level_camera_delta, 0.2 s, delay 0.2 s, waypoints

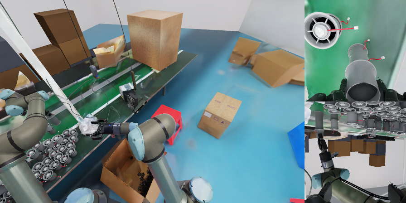R -434 694 428, -100 0 0, 0 0 -100, 87. L -934 822 665, 13 96 24, -86 0 50, 48. Camera 970, -2 72 69, 100 2 0

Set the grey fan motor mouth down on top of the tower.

R500500499500500500501 L500501500500500500466
